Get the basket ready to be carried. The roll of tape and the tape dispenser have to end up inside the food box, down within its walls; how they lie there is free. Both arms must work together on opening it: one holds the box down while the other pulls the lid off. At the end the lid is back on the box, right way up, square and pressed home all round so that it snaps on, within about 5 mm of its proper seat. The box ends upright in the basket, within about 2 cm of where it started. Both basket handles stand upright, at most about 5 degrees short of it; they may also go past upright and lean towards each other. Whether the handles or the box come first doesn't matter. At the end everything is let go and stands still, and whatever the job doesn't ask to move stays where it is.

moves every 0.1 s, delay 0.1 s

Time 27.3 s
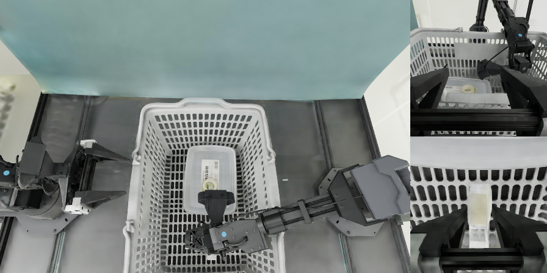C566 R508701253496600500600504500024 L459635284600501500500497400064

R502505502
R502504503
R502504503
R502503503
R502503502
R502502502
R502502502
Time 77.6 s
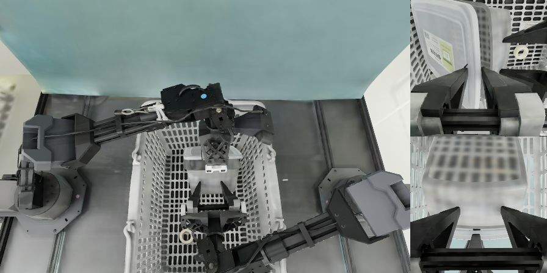C566 R507666286497547588400501496047 L507654300503598482503482402015

R500502503 L501512494500502502490
R500501503 L501513494499502503490
R500500503 L500516495499502504490
R500500503 L501516494499502504490
R500500502 L501516494499502504490
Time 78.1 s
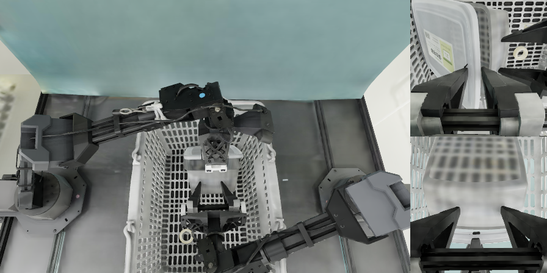C566 R507667286498547588400502497047 L507653300504598483502482402015

R500500503 L500516495499502504490
R500500503 L500516495499502504490
R500499502 L501516494499502504490
R500499502 L500516494499502504490
R500499502 L500516495499502504490
R500499502 L500516495499502504490
R500499502 L500516494499502504490
R500500502 L500516495499502504490
R500500503 L500517496499502504490
R500500503 L500517496499502504490
R500501503 L500518497499502504490
R500501504 L501518498499502504490
R500502504 L500518498499502504490
R500502504 L500518499500502505490
R500501504 L500518499500501505490
R500501504 L500519499499501505490
R500502503 L501519499499501504490
R500502503 L501519499499501504490
R500502503 L500519499499501504490
R500502503 L500519498499502505490
R500502503 L500519498499502505490
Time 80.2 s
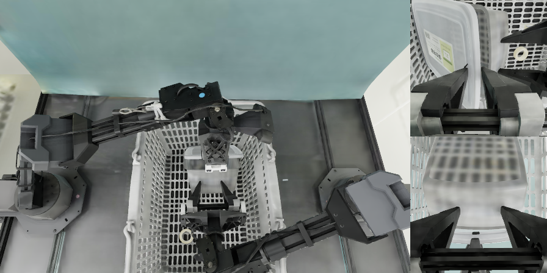C566 R507667286498547588400502497047 L507653301505598483502483402015

R500502503 L500519498499501505490
R500502503 L500519498499501505490
R500502503 L500519498499501505490
R500502503 L500519498499501505490
R500502503 L501519499499501504490
R500502503 L501519499499501504490
R500502503 L500518498499501504490
R500502503 L500518498499501505490
R500502503 L500518498499501505490
R500502503 L500517499499501504490
R500502503 L500517499499501504490
R500502502 L500518499500501505490
R500502502 L500520499500501505506
R500502502 L500521499499501504500
R500502502 L500523499499501504500
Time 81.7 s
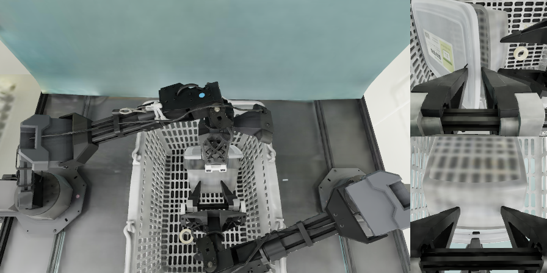C566 R507667286498547588400502497047 L507653301505598483502482402015

R500502502 L500522499500501504500
R500502502 L500522499500501505500
R500502502 L500521500500501505500
R500502502 L500522500500501505500
R500502502 L500522500500501505500
R500502502 L500521500500501505500
R500501503 L501521500500501505500
R500501503 L500521500500501505500
R500501503 L500521500500501505500
R500501503 L500521500500501505500
R500501503 L500521500500501505500
R500501503 L500521500500501505500
R500501503 L500521500500501505500
R500501503 L500521500500501505500
R500501503 L500500500500500500500
R500501503
R500501503 L500503500
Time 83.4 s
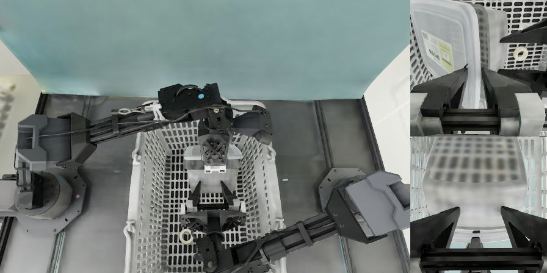C566 R507667286498547588400502497047 L507653300505598482501482402015

R500501502 L500504500
L500504500
L500504500
L501506499
L501508499
L501509499500500501514
L501511500
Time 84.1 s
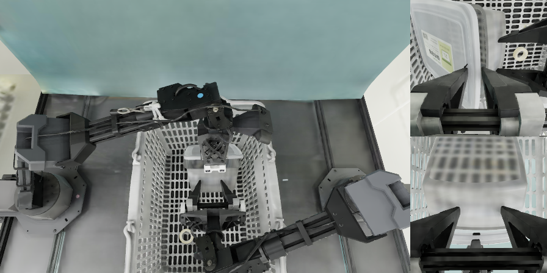C566 R507667287499547588400502497047 L507653300506598482501482402017

L500512501
L499512502500500502496
L499511503
L499510503
L499509503
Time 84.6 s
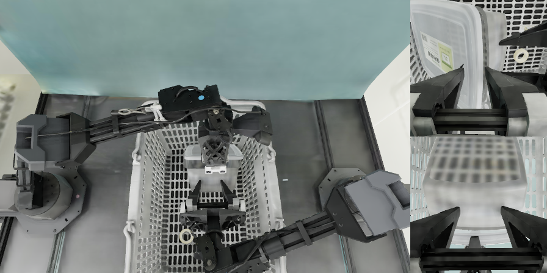C566 R507667287499547588400502498047 L508655300506598482502482402024

L499508502
L499506502
L499506502
L499506502
L499506503
L499506502
L499506502
L499506502
L499506502
L499506502
L499506502
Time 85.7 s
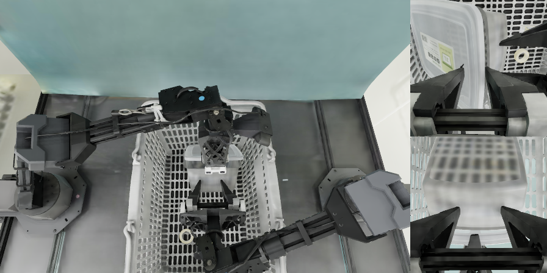C566 R507667287499547588400502498047 L508656300506598482501482402024

L500505502
L500504502
L500504502
L500504502
L500504502
L500504502
L501503502
L500503502
L500503502
L500503502
L500503502
L500503502
L500502502
L500502502
L500502502
L500502502
L500502502
L500502502500500500494
L500502502500500500494
L500502502500500500494
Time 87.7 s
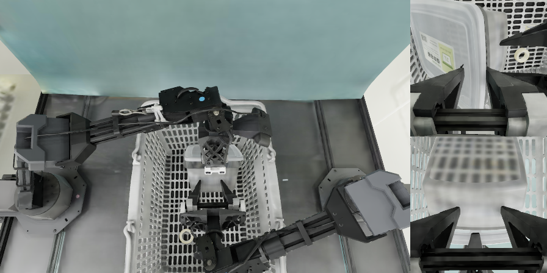C566 R507667287499547588400502498047 L507656300505598482501482402024

L500502502500500500504
L500502502
L501502502
L501502501
L501502502
L501502502
L501502502
L501502502
L501502502
L501502502
L501502502
L501502502
L501502502
L501502502
L501502502
R500501500 L500498509505500501500
R500502501 L500494517509500502500
R500502501 L500492522512499502500
R500503502 L501492522513499501504
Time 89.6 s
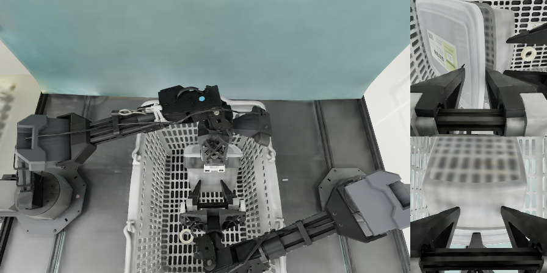C566 R507667287499547588400502497047 L507655303504599488501488401021

R500503502 L501491521512500500500
R500502502 L500490519511500500504
R500502501 L499489518510500499500
R500502501 L499487517510500498504
R500502501 L499485517510500497500
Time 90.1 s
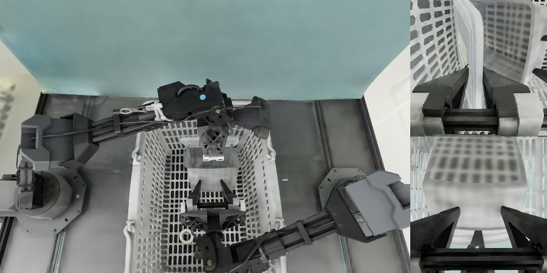C566 R507667287499547588400502497047 L506653313501600506501506400012

R500502501 L498481517510500496504
R500502501 L496478515510500495500
R500502501 L494476514510500495504
R500502501 L493472510505500494500
R500502501 L493469505501500493504
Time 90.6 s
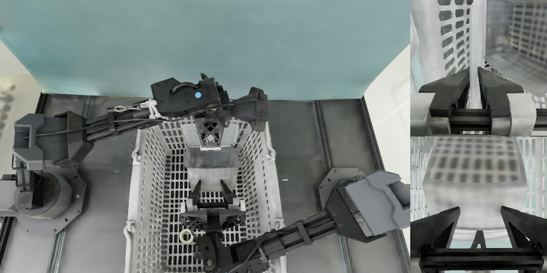C566 R507667287499547588400502497047 L504649321504598520502520402005

R500502501 L492468502499500493500
R500502501 L493469499499500493500
R500502501 L495471497498501494500
R500502501 L497476496499501494500
R500502501 L498477496499501494500
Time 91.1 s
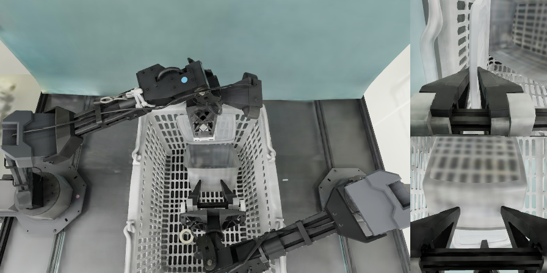C566 R507667287499547588400502497047 L501643324508598518502518402004

R500502501 L498477497499500494500
R500502501 L497478497499500495500
R500502501 L497477497500500495500
R500502501 L498477496500500494500
R500502501 L498478496500501494500
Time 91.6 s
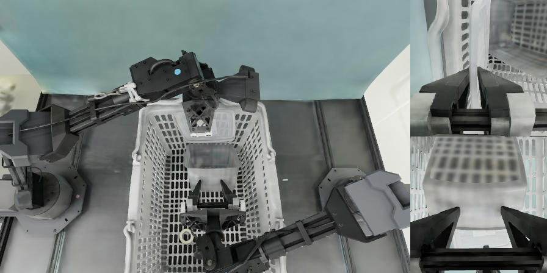C566 R507667287499547588400502497047 L500639324510598517503517401004

R500502501 L499480497500501495500
R500502501 L500483497500500496500
R500502501 L500485496500500496500
R500502501 L500488495500500497500
R500502501 L500489496500500497500
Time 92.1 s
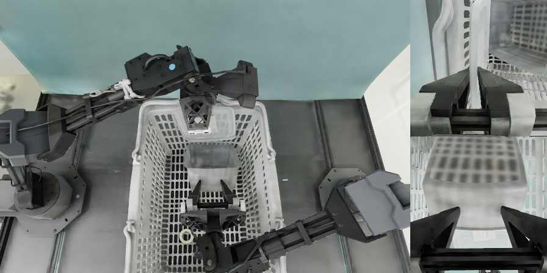C566 R507667287499547588400502497047 L500636324512598516503516401004

R500502501 L501489496500501497500
R500502501 L501489496500501497500
R500502501 L501489496500500497500
R500502501 L501489496500500497500
R500502501 L501489496500500497500
R500502501 L501490496500500497500
R500502501 L501490496500500497500
R500502501 L501490496500500497500
R500502501 L501490496500500497500
R500508497493501500500 L501489496500500497500
R500513492485501500500 L501488496500500497500
R500519489483501500500 L501488496500500497500
R499519490485501500500 L501488496500501497500
R498518492488501501500 L502489496
R498519493489502501500 L501489497
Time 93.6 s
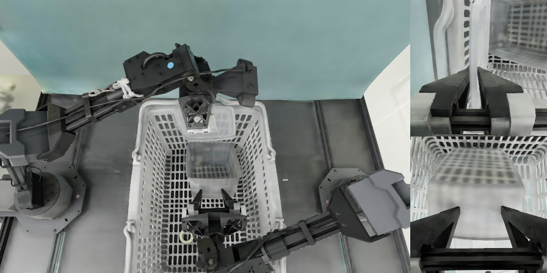C566 R508674281499562579400503496047 L500635324513598516503516401004

R498519494489502501500 L501490497
R499519495489502500500 L501491497
R498519496489501501500 L502491496
R499519497489501501500 L502491496
R499518498490501501500 L502492496
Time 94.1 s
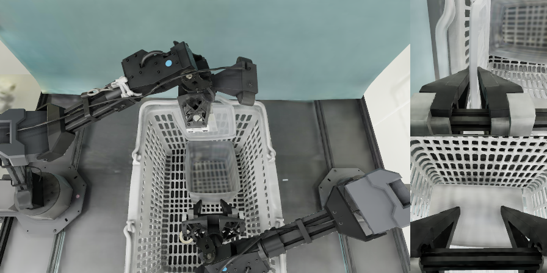C566 R507684276500575566400503497047 L499634324513598516503516401004

R498517498491501501500 L502494496
R499510499494501501500 L502494496
R498508499495500501500 L502494496
R498508499496500501500 L503494496
R499507499497499501500 L503494496
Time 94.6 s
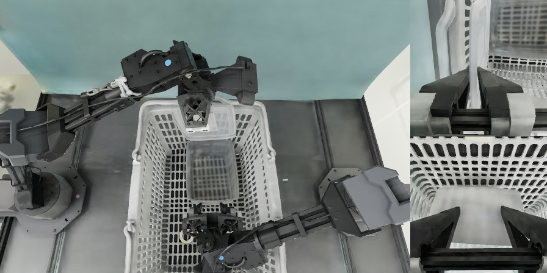C566 R508691276501583556400503499047 L499634324514598516503516401004

R499505499497499501500 L503495496
R498504499497499501500 L502495496
R498503498497499501500 L502495496
R498500498 L502495496
R498501497 L502495496
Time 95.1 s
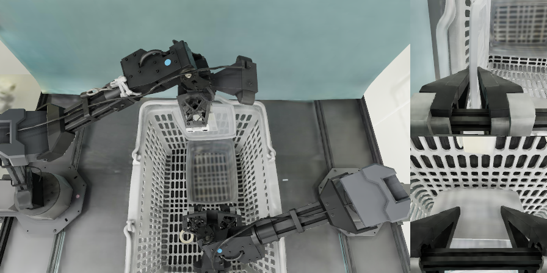C566 R508696276502586552400502499047 L499633324514598516503516401004

R498502497499498501500 L502495496
R498501497 L502495496
R498499496499499501500 L502496497
R498498497 L501498498
R498496496
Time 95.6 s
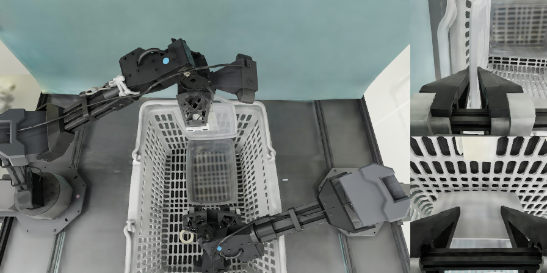C566 R508698276502586550400503499047 L500632324515597516503516401004

R497495497
R497495496
R497495496
R498495496
R498495496
R498495496
R498495496
R498495496
R498495497
R498495497
R498496497
R498496497
R498496497
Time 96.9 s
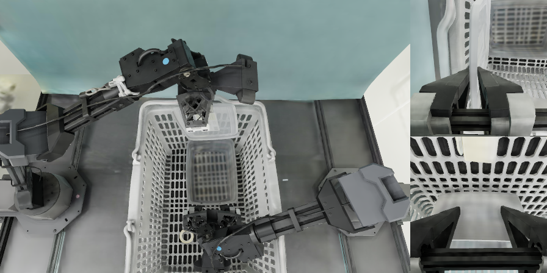C566 R508698276502586551400503499047 L500632324516597516503516401004

R498496497
R498496497
R498497498
R499498498
R499498498
R499498499
R499498499
R499498499
R499499498
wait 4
R499491492
R499483485
R499478481496500500500
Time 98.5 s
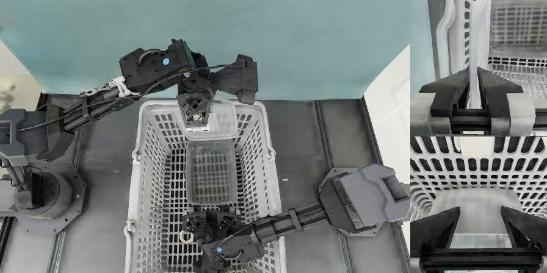C566 R507695275501586551400502499047 L500632324515597516503516401004

R498477481492500500500
R495476485485501501500
R492475487480502501500
R492477489479505501500
R493479493480507501500
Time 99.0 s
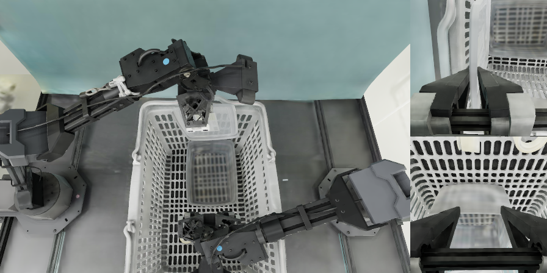C566 R505685268501594535400501499047 L500632324515597516503516401004

R495485496486514502500
R497489497491519503500
R499494497495522502500
R499495497496523502500
R499496498496523502500
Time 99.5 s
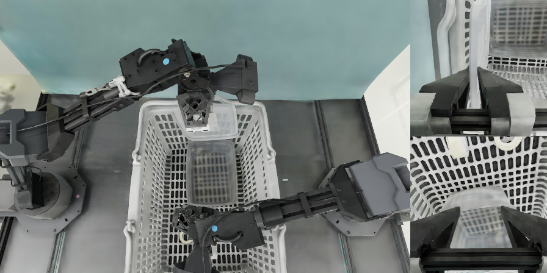C566 R503678266502598519402498522047 L500632324515597516503516401004

R499498498497524502500
R499499499497524501500
R498500499497523501500
R498501499496523501500
R498503499496524501500
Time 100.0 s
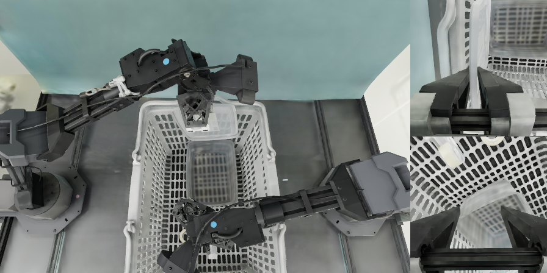C566 R503674264504599514416495554047 L500632324515597516503516401004

R498503499497524501500
R498503499497523501500
R498502498496523501500
R498502499496524501500
R498500499496524501500
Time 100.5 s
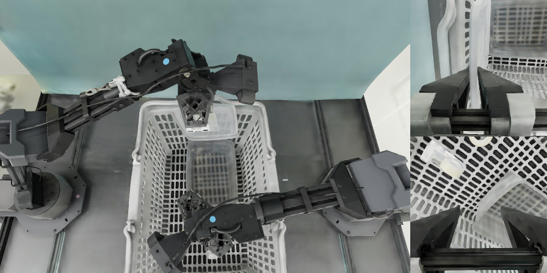C566 R503672263504599509440495580047 L500632324515597516503516401004

R498499499497523501500
R497498498497523502500
R497498499496523502500
R497497499496524502500
R496496499496524503500
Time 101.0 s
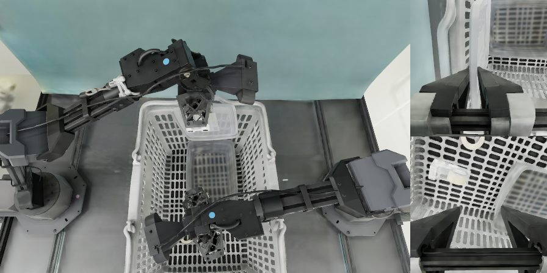C566 R503671262504600504471497596047 L500632324515597516503516401004

R496496499497523503500
R496496498497523503500
R495497498498523502500
R494498498498524502500
R494499498499523501500
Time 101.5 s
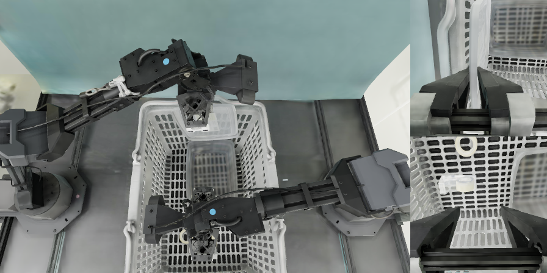C566 R501670260502600501506499600047 L500632324515597516503516401004

R493502497499523500500
R493505497499523500505
R492509496499523499505
R493509496499523499505
R493509495500523499500
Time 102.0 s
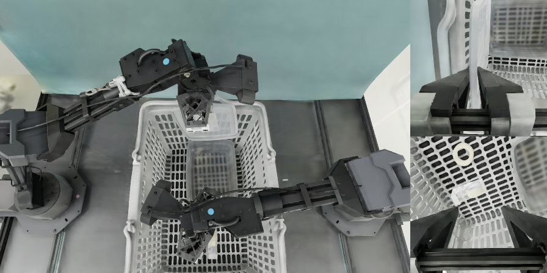C566 R499668260500600500541500591052 L500632324515597516503516401004

R493510495500523499500
R493510494500522498500
R493510493499522498505
R493509493499522499505
R493509493499522499505
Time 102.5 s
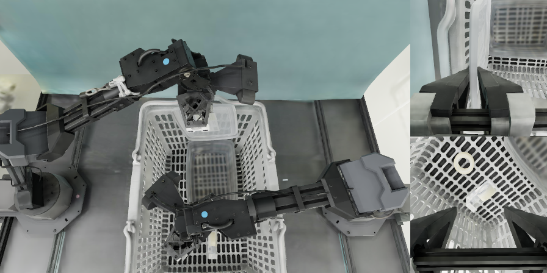C566 R497669259500600500571500571057 L500632324515597516503516401004

R493509493500522499500
R494510493500522499500
R494511493500522499500
R492513494500522499500
R491515495500522498500
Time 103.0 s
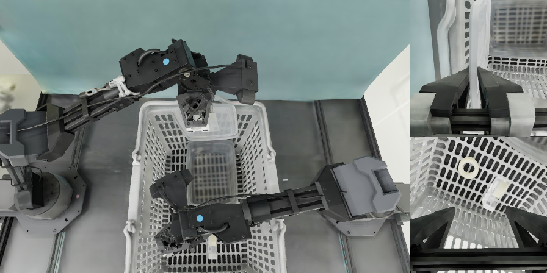C566 R494670257500600500591500542060 L500632324515597516503516401004

R491518496500521498500
R491520496500518498500
R493519497500513499500
R494517497500510499500
R495516497500508499500
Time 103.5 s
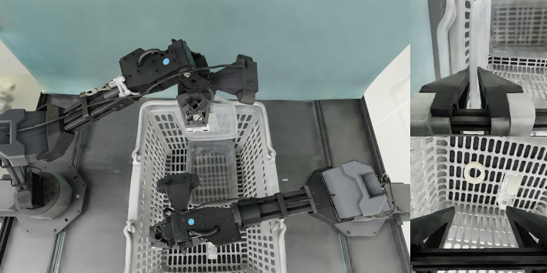C566 R491674256500600500599500516060 L500632324515597516503516401004

R495517498500508499500
R495515498500507499500
R495515498500507499500
R495514498500507499500
R497513498500505499500
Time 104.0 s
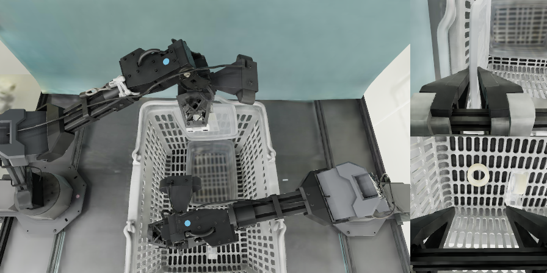C566 R489678256500600500600500505060 L500632324515597516503516401004

R498509499
R499508499
R500508499
R500508499
R500508499
R500508499
R500508499
R500507499
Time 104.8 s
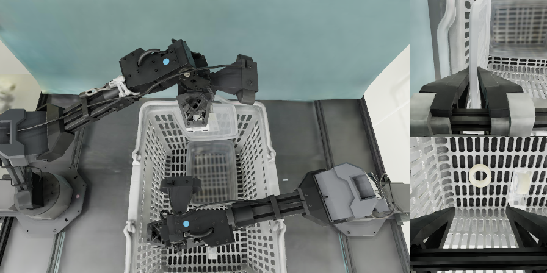C566 R489679256500600500600500502060 L500632324515597516503516401004

R500505499
R500503499
hold
hold
hold
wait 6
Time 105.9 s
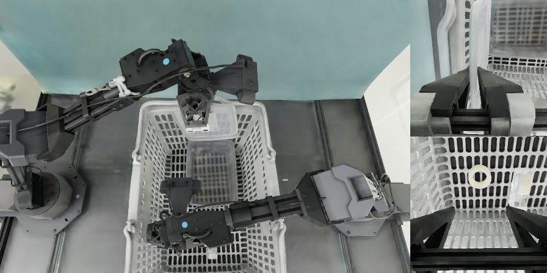C566 R489680255501600500600499502060 L500632324515597516503516401004

hold
R500511500
R500522501
R502532501
R503535501
R503536501
R504534502
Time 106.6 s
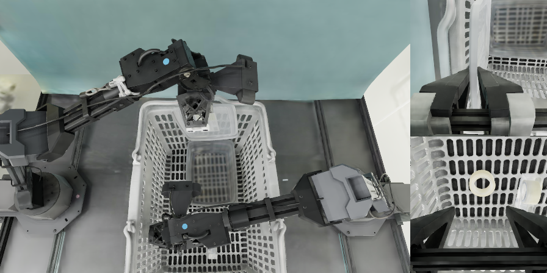C566 R488690255500600500600500502060 L500632324515597516503516401004

R504525502
R503521502
R503519502
R503519502
R503513502
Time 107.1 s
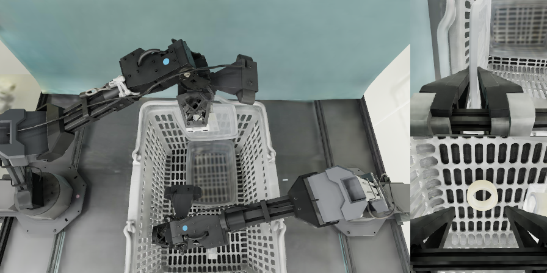C566 R488699255500600500600500502060 L500632324515597516503516401004

R503512502
R504511502
R504512502
R504510502
R503510502
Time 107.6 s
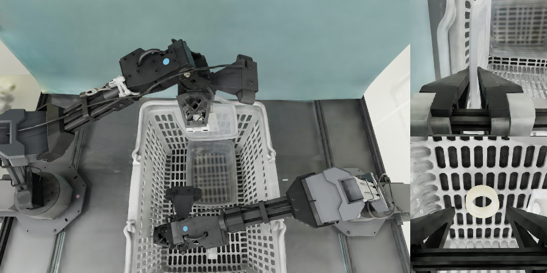C566 R488703255500600500600500502060 L500632324515597516503516401004

R503510502
R504510502
R504509502
R503507502
R503505502
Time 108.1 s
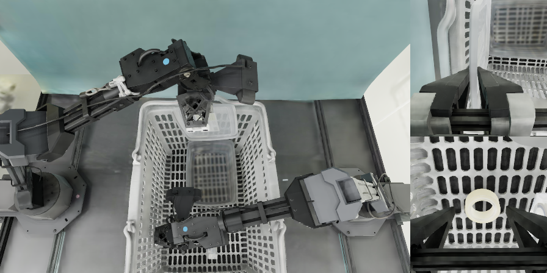C566 R488705255500600500600500502060 L500632324515597516503516401004

R503504502
R503503502
R503503502
R503503502
R503503502
R503503502
R503503502
R502502502
R502501501
R501500501
